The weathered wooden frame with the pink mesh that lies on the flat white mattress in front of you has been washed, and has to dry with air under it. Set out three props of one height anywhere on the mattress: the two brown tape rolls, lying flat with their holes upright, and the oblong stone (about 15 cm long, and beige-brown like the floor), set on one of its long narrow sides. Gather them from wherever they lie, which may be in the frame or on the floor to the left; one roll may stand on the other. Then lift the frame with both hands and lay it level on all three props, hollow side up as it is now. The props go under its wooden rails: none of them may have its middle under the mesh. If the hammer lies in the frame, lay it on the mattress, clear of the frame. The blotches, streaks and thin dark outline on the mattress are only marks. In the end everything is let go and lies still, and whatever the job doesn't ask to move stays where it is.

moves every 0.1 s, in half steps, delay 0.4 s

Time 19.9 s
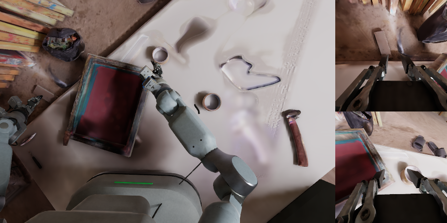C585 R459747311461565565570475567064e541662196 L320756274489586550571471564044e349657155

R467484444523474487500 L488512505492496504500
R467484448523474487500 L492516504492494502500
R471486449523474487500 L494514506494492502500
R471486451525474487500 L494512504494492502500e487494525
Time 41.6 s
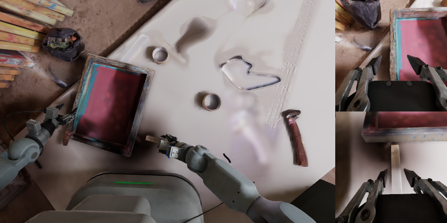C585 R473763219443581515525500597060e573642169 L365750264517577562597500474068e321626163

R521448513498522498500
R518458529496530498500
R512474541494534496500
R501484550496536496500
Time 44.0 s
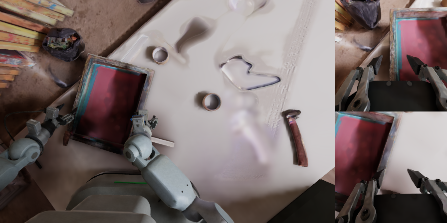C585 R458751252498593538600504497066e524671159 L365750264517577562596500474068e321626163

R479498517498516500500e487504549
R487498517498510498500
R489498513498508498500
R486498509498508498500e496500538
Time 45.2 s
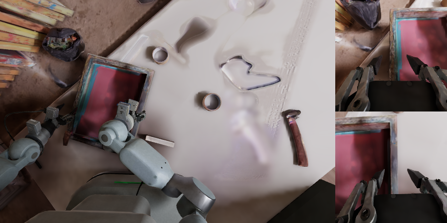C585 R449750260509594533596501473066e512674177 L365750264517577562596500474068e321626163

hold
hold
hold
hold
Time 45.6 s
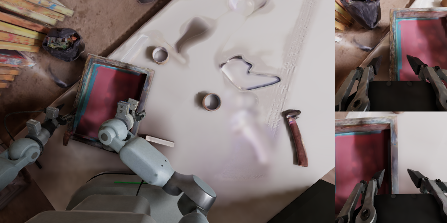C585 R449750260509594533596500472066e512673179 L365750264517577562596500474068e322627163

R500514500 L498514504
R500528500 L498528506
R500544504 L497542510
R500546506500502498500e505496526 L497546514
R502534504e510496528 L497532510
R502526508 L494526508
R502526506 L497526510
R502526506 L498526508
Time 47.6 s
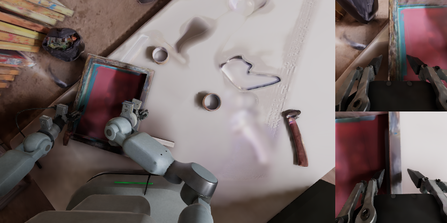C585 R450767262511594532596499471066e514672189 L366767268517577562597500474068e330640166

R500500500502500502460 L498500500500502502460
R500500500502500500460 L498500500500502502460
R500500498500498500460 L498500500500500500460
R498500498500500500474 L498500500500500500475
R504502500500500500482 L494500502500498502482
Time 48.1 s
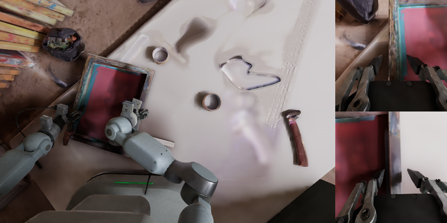C585 R450767262510594533596500471057e515672190 L366767268517577562596500473057e331641166

R504502500500500500482 L494500502500498502482
R504500500500500500482 L494500502500500500482
R504484500 L496484502
R504468500 L494468500
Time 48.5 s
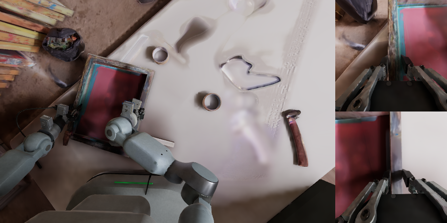C585 R449767262510594533596500472030e515672189 L367767268517577562596500473032e330640166

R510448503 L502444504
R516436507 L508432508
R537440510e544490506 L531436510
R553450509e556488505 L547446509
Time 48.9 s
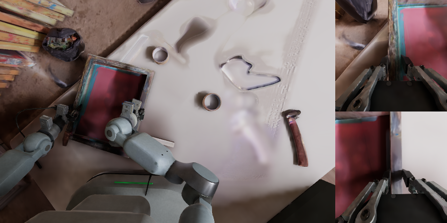C585 R449764261509594532596500472030e517671189 L367765267518577561596499473032e329638165

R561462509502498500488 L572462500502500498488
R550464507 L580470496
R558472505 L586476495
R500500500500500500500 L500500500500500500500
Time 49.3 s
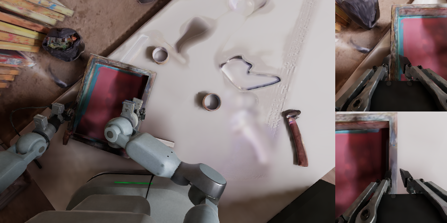C585 R457754262511594532596498471015e524670189 L370753269516577562597501474016e326634164

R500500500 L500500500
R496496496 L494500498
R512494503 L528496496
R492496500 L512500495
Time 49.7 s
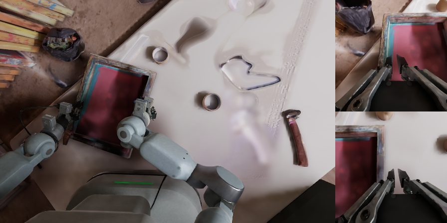C585 R467750263512594533596498472013e533668188 L381749269517576563597500474013e326635164

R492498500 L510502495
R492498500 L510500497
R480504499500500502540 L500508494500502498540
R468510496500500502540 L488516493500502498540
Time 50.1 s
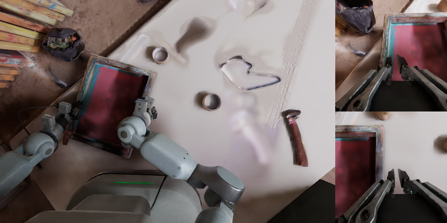C585 R467750262511594533596498472013e533668188 L378749269514577563597502475013e326635164

R451510491500502502540 L465520484498504500540
R441508485500502502526 L453518479498504500524
R435508484500502502514 L449522479498504498513
R439512483500502502506 L455528480498504498505
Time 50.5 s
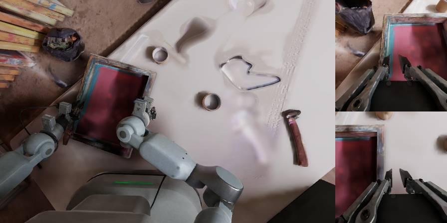C585 R464751262511594533596499472041e530669188 L378750269516576563597501475042e326634164

R457530490 L470540494
R478544495500502500500 L488546503500502500500
R496536498 L502532506
R496530500 L496526506
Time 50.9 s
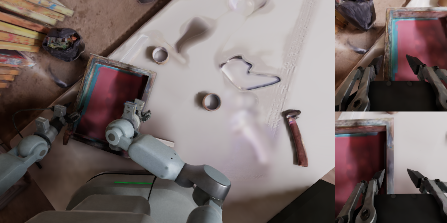C585 R452752260510594533595501470066e523670188 L370754265519576562596500471066e325633164

R496528504e499496516 L500524508
R500528504e503496520 L504524506
R502514508 L500514504
R504514504 L500512504
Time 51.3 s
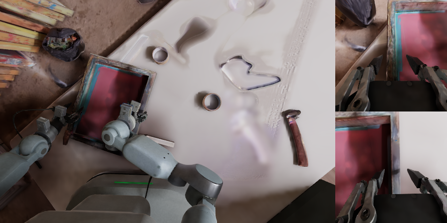C585 R449759259510594533595501469066e518671189 L368761266519576562596500471066e327636164

R500514504 L502512504
R500516504 L504514502
R496512504e503496518 L502512502
R496510504e503494520 L502512502
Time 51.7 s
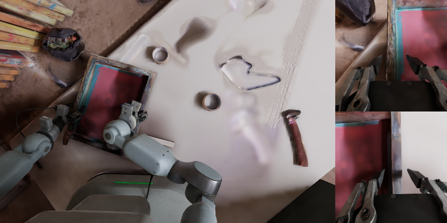C585 R450764259510594533595500469066e518671191 L369765267519576562596500471066e329639165

R500510508 L502510504
R502508504 L504506502
hold
hold
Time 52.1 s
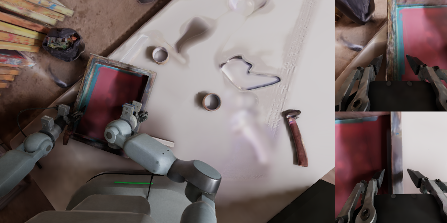C585 R449766260510594533595501469066e518670192 L369767268519577562596500471066e331641166

hold
hold
hold
hold
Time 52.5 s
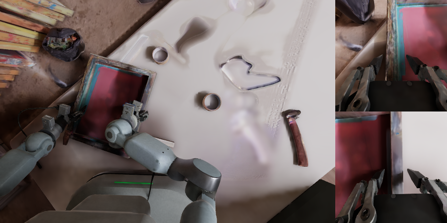C585 R449767260510594533595500469066e518670193 L369767268519576562596500471066e331641166

hold
R504502502500500500460 L494500502500500500460
R508504502498500500460 L488500505500500500460
R508504502498500500460 L490500505500500502460
R508502502500500500462 L492500502500500502463
R502500502500500500470 L500500500500500500469
R502500502500500500470 L500500500500500500469
R502500502500500500470 L500500500500500500469
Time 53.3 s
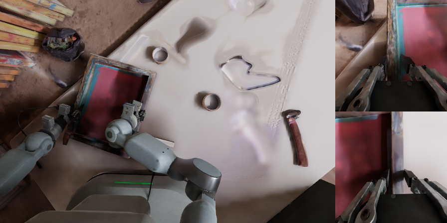C585 R450768260510594532595500470030e518670194 L368768268519577561596500470032e331641166

hold
R502492502 L500492500
R502486502 L500486500
R502478504 L498478502
R502474504e513494515 L498474502
R502482504e511494515 L500482502
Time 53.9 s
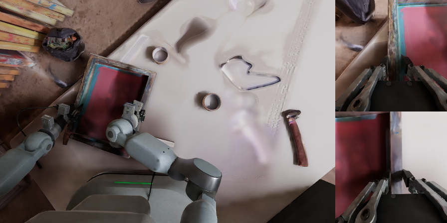C585 R450768260510594532595500470030e518670194 L368768268519577561596500470032e331641166

R502490508 L500490504
R502496504 L498496502
R502498504 L500496502
R502498504 L500496502
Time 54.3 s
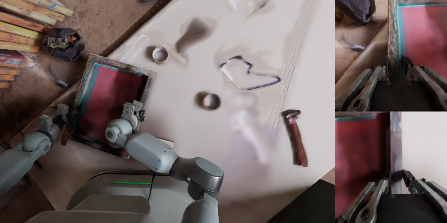C585 R450764260509594532595501470030e520669195 L368764268519577561596500470032e329639166

hold
hold
hold
hold
R502484500 L500482500
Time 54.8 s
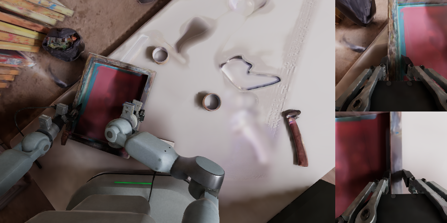C585 R450764260509594532595501470030e520669195 L368764268519577561596500470032e329638166

R502466500 L500466500
R514452503 L512450501
R526444505 L524444503
R548454505 L546452503
R562466507 L560464505
R572478506 L570476502
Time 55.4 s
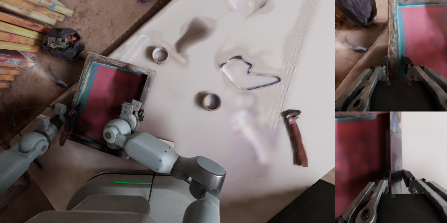C585 R451758260510594532595500470030e523668195 L368758268519577561596500471032e327636165

R574482504 L572482500
R576486506 L574486500500500500490
R577488508500500500490 L574488502e528538490
R577490508 L574490502e534542490
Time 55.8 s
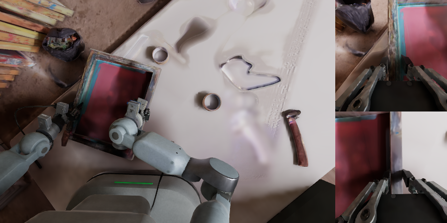C585 R461751261509594532595501470030e533666194 L379750269519577561596500471032e326635165

R577490508502498500490 L574490500500498500490
R576492506 L574492500
R576494506 L574494502
R574496506e545474474 L572494502500498500490
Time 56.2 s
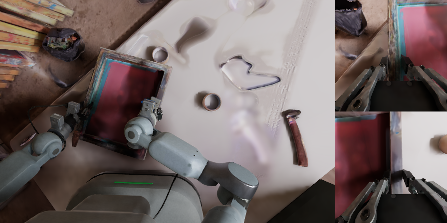C585 R476748262509594532596501471030e545661191 L393748269518577561596500471032e331641164

R576496506e543474472 L574494502
R576498506500500500490 L574496502
R576498506 L574496504
R576498506 L574498502
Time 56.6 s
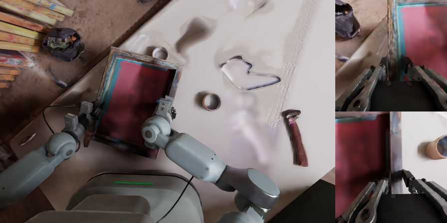C585 R490747263509594533596501472030e556655188 L408747269517577561596500473032e338649164

R576500506 L576500502500500498490
R578502506500500498490 L576502502
R578502506 L576504500500498500490
R578506504 L576504500
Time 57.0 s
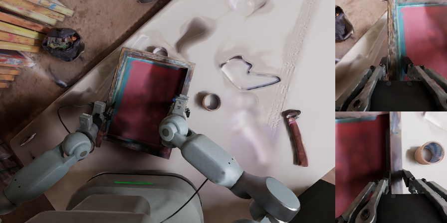C585 R505747264508594533596501473030e565648184 L422746269517577562596500473032e347656165

R578508504498500500490e527472475 L576506500
R574510504e521476477 L572508502
R568510504 L566510500
R548508501 L546508499
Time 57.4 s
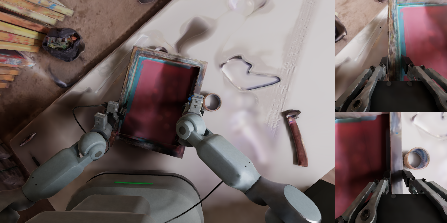C585 R519747265509594533596501473030e572641181 L437747269516577562597500475032e357663167

R540508502 L538510500
R536510504 L534512500
R534512504 L532512498e517506521
R524508503 L522508499e507502522
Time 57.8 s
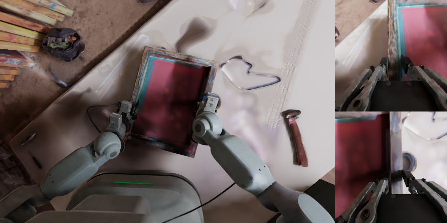C585 R531749265508594532597501474030e576637178 L449748270516577562597500475032e367668169

R516510503 L516510499
R512512503 L512514499
R512516501 L510516497
R510516501 L510516497
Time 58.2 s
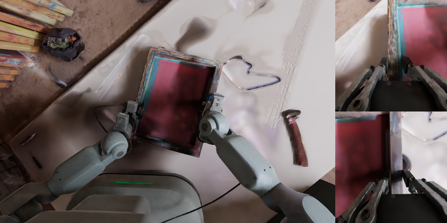C585 R536751265508594532597501474030e577636178 L453750270516577562597500475032e370669171

R508516502 L508516498
R506516502 L506516498
R506510502 L504510498e499498512
R506504502 L504504498e497498512
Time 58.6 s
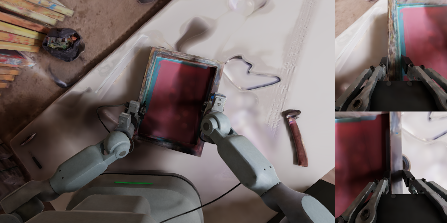C585 R537753266508594532597501474030e577636178 L454753270516577562597500475032e371669173

R506500502 L504502498
R506500502 L504502498
R506500502 L504502498
R504500502 L504502498
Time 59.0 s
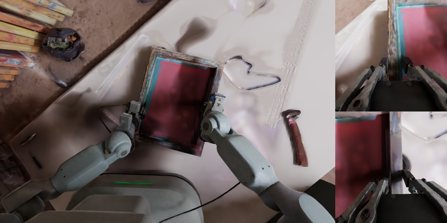C585 R537755266508594532597501474030e576637178 L454754270516577562597500475032e371669173

R504500500 L504502496
R504500500 L504502498
R504500500 L502502498
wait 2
R502500500500500500537 L502500498500498500535
R502498500500500500537 L502498498500498500535
R500498498500498500533 L500498500500500500531
R486500493498496502515 L494496504500500500513
R485488491 L494484500
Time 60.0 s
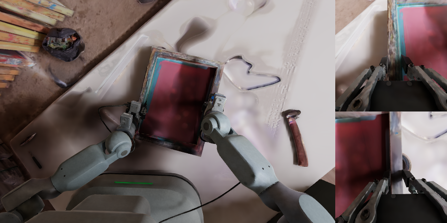C585 R538755266508594533596501473033e576637178 L455755270516577562597500474035e371669174

R485476489 L496470496
R485458489 L496458492
R485450487 L495450488
R485446487 L495444488
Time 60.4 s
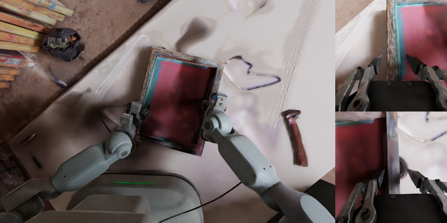C585 R539754266509594533596500473066e577635178 L455754269517577561597500474066e370669173

R483448487 L495444488502498500500e478492497
R483454487 L497450490e480492503
R483460487 L501454490
R487468487 L500462494
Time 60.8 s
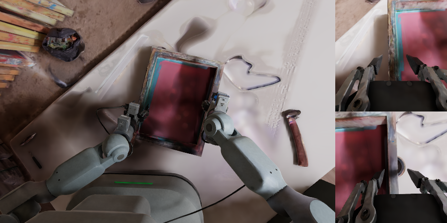C585 R539744265510594533596500473066e580631176 L454745267516577561597500474066e367668172

R487472489 L498470494
R487482489 L496480496e485494513
R487488491 L496484496e485492519
R487496491 L498488502
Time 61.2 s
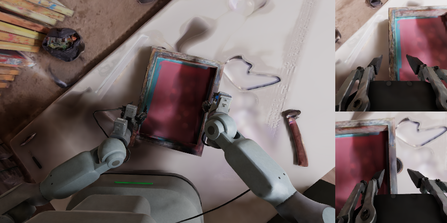C585 R539736264509594533596500473066e583626175 L454736264516577562597500474066e364667172

R490500493 L500494504
R490502493
R490502493
R490502493
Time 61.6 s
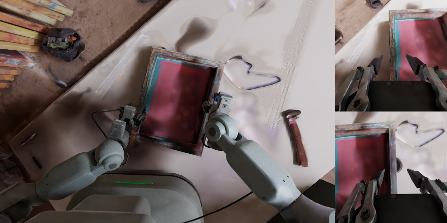C585 R539732264509594533596500473066e584624175 L454733263516577562597500474066e362666173

R490502493
R492504494
R494504494
R494502496
R496502496
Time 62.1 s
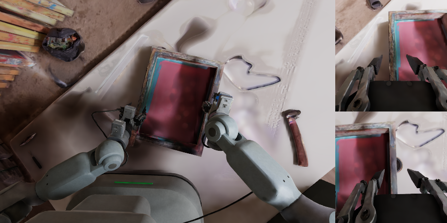C585 R538732263509594533597500474066e584623175 L454733264516577562597500474066e362666173

hold
hold
hold
hold
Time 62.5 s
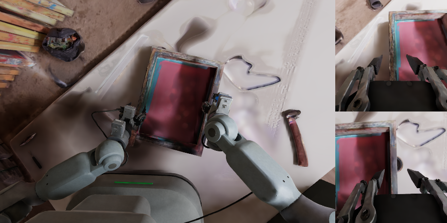C585 R538733263508594533597500474066e584623175 L454733264516577562597500475066e362666173

hold
hold
hold
hold
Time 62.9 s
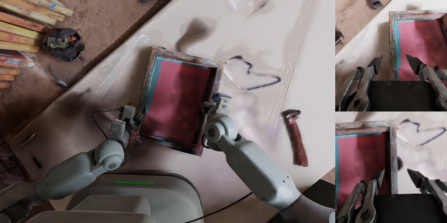C585 R538733263508594533597500474066e584623175 L453733264516577562597500475066e362666173

hold
hold
hold
hold
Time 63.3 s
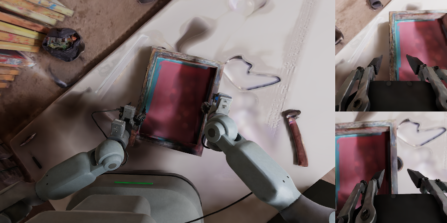C585 R537733263508594533597500474066e584623175 L453733264516577562597500475066e362666173

hold
hold
hold
hold
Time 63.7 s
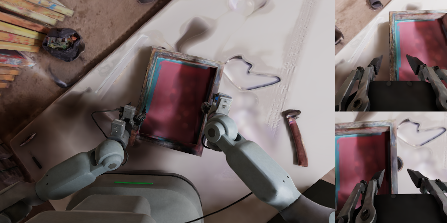C585 R537733263508594533597500474066e584623175 L453733264516577562597500475066e362666173

done
